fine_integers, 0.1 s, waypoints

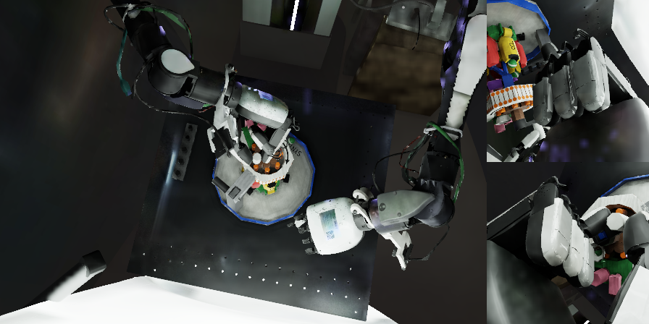R 475 -8 219, 48 13 -87, 27 -96 0, 14, tips 20 91 71, 20 52 75, 16 74 8, 35 72 0, 52 73 -14. L 539 153 150, -53 -23 -81, 62 -77 -18, 90, tips 29 -128 71, 26 -12 75, 20 -72 11, 36 -69 -3, 50 -67 -14. Camera 735 22 1182, -25 -5 -97, -22 98 0
47538,-818,21927,-29409,-4031,-7887,1381,2000,9136,7114,2022,5217,7513,1595,7430,849,3521,7242,-35,5152,7308,-1411,53908,15316,15049,27666,10621,-9493,8976,2927,-12760,7106,2630,-1194,7454,2048,-7179,1141,3564,-6948,-301,5000,-6748,-1449

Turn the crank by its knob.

46608,-1516,21922,-29342,-4185,-7967,0,1999,9142,7115,2022,5215,7514,1595,7430,849,3516,7242,-44,5152,7308,-1412,53969,15249,15009,27651,10535,-9448,9500,2921,-12685,7122,2653,-1282,7453,2052,-7179,1147,3564,-6948,-301,5000,-6749,-1450
